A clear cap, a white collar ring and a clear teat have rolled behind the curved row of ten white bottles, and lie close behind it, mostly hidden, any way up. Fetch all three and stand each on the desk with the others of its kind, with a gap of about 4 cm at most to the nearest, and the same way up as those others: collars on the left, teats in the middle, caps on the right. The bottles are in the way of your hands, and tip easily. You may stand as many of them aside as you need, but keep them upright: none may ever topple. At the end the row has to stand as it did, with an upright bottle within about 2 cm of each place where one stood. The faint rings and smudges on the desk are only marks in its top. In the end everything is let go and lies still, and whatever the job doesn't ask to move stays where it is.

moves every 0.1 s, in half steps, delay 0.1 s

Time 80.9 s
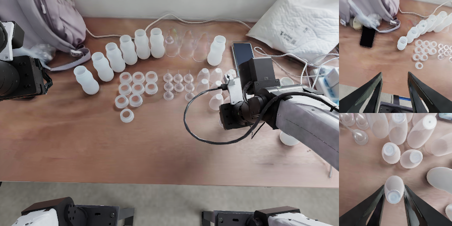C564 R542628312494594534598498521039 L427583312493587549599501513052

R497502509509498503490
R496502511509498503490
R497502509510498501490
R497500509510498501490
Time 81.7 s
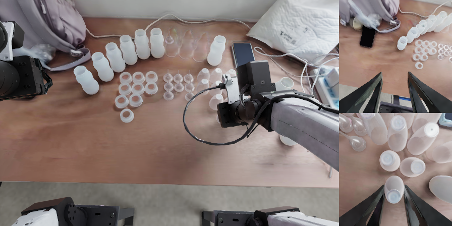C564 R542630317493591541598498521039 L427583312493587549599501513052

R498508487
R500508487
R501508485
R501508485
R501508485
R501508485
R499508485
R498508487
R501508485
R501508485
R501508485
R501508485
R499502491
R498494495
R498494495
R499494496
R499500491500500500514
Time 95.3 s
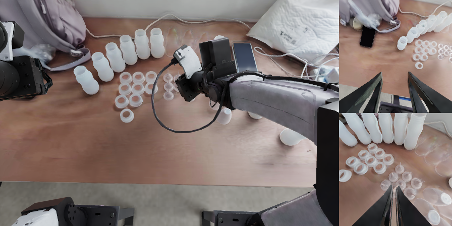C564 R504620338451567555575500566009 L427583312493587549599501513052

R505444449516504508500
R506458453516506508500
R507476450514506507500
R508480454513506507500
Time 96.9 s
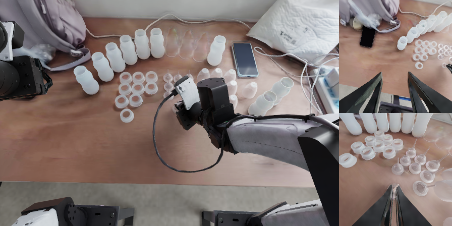C564 R504629325450561562577499564009 L427583312493587549599501513052

R502514501
R505514498
R506512494
R506512494
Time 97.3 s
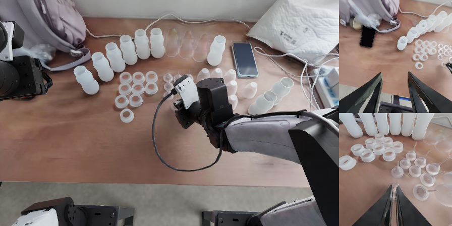C564 R503629326449559563577498564009 L427583312493587549599501513052

R506512494
R506512494
R506512494
R506512494
R506512494
R506512494
R506512494
R506512494
R506512494
R506512494
R501496503500500500500
R496480511506500502500
R497484509
R497486508
R498488506
R498488506
R499492502500500500532
R503498497498500499532
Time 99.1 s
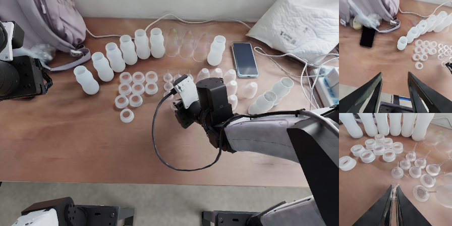C564 R503629327449558563577497564016 L427583312493587549599501513052

R500498494497498501517
R498482499
R499432504512498508500
R501394504518496508500
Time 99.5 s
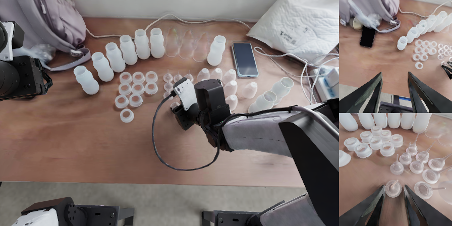C564 R504634325452564560577499563040 L427583312493587549599501513052

R522370499521502512500
R541360497523510512500
R563384495522518510518
R581410492519528507518
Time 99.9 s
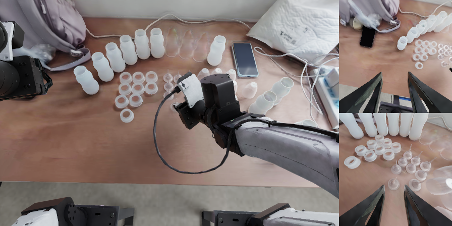C564 R508620323453561564579498561049 L427583312493587549599501513052

R579432494515530505510
R585434500521534505500
R589430506525536507500
R583434506525534507500
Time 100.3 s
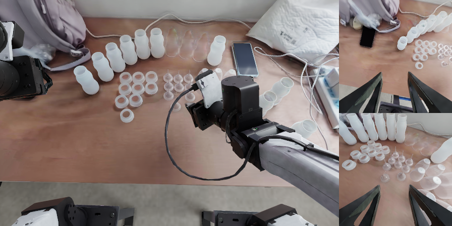C564 R520615321463558572588496548059 L427583312493587549599501513052

R585432504527534507500
R591434500525536507500
R582438501525534507500
R582434501526534505500
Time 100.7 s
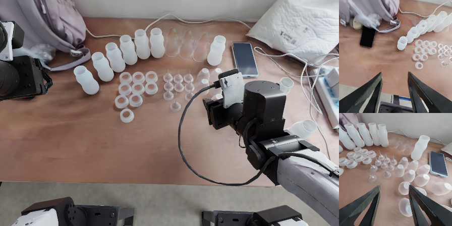C564 R531611321474552581594495534059 L427583312493587549599501513052

R588438497526534505500
R584438497526532505500
R582438495526534505500
R587438494526534505500
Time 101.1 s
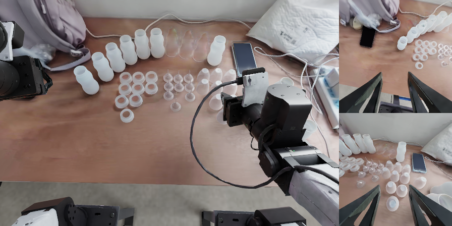C564 R544605321489546588599494515059 L427583312493587549599501513052

R580440494526532505500
R582438495527534503500
R586438492528534504500
R581438492527532503500
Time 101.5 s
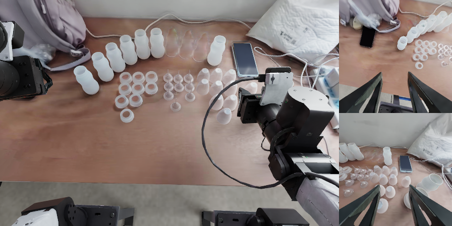C564 R555601321502540592600495500059 L427583312493587549599501513052

R576452495520530503500
R568462499516528503500
R561466500514524503500
R540476501510516501500
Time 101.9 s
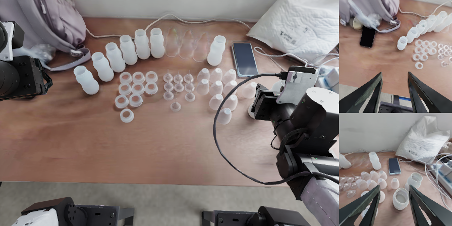C564 R567601321516538591599498483059 L427583312493587549599501513052

R525478502508508501500
R516480503506504500500
R514476503509504499500
R511474504509502499500
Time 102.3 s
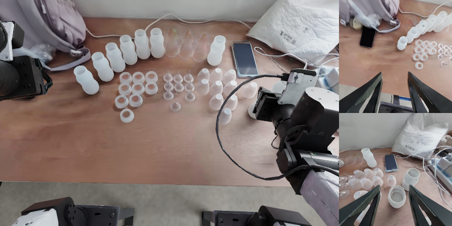C564 R568605321518542589598498481059 L427583312493587549599501513052

R511472504511502500500
R511472504511502500500
R511470504511502500500
R511468504511502498500
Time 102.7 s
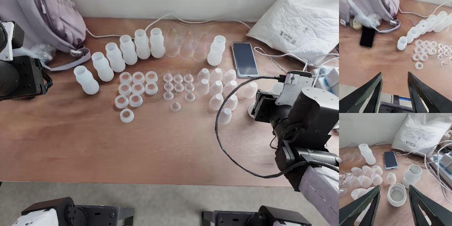C564 R568607321518545587598498481059 L427583312493587549599501513052

R511462504513502498500
R511458504516502497500
R511456506516502497500
R511456504516502497500
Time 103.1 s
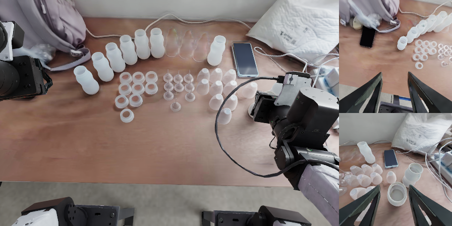C564 R568609321517546587598498481059 L427583312493587549599501513052

R511456504516502497500
R509458503515502499500
R505468504511500498500
R501482503
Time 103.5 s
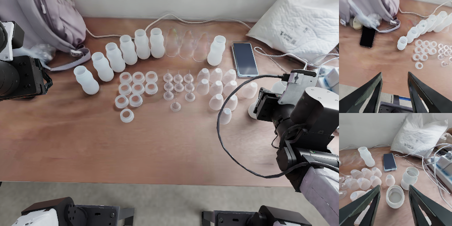C564 R570604321519542589598498480059 L427583312493587549599501513052

R499490502
R499492502
R499494502
R499496502
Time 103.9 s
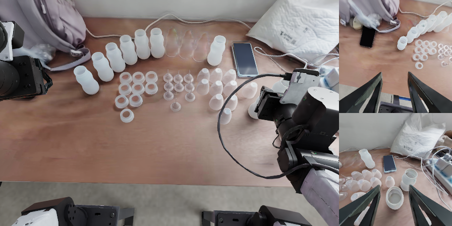C564 R570604321519541589598498480059 L427583312493587549599501513053

R499496502
R499496502
R499496502
hold
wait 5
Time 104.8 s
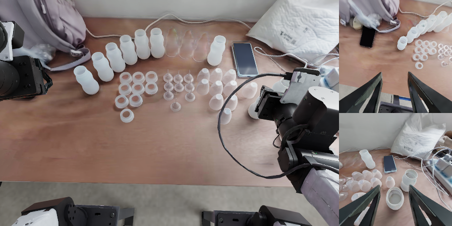C564 R570603321519540589598498480059 L427583312493587549599501513053

hold
R500528500490500503500
R500556500482500504500
R498570499475500504500
R499568496477500505500
R499546496484500503500
R499536496487500502500
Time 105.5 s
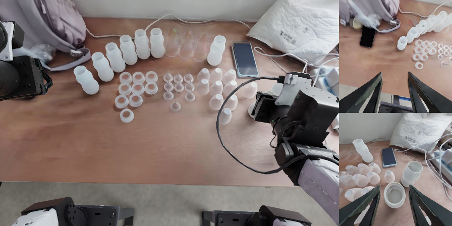C564 R570611322518549585598498480059 L427583312493587549599501513053

R499524497491500501500
R499518497493500502500
R499512497
R499508497497500501500
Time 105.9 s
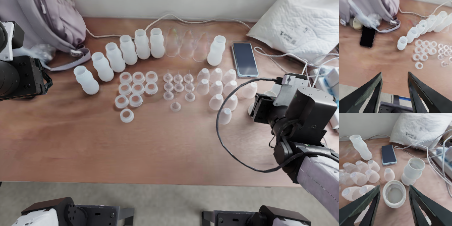C564 R570613322518551584598498480059 L427583312493587549599501513053

R499510496496500501460
R499512496496500501460
R499512496496500501478
R499512496496500501479
